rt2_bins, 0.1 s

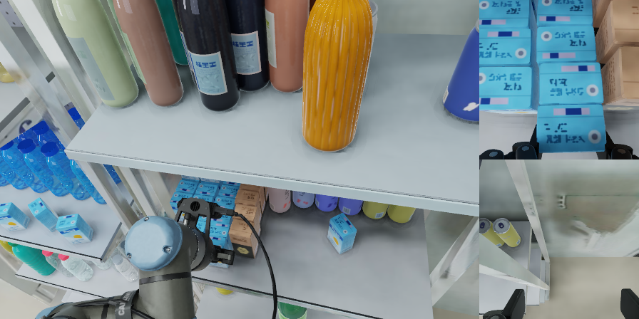R 377 -347 418, 48 -2 -88, -1 -100 2, 88. L 361 237 61, 40 -1 -91, -1 -100 1, 50. Camera 72 10 757, 61 26 -75, 25 -96 -12

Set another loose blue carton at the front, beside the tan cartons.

0 128 128 128 128 128 128 0 128 128 129 128 128 128 34
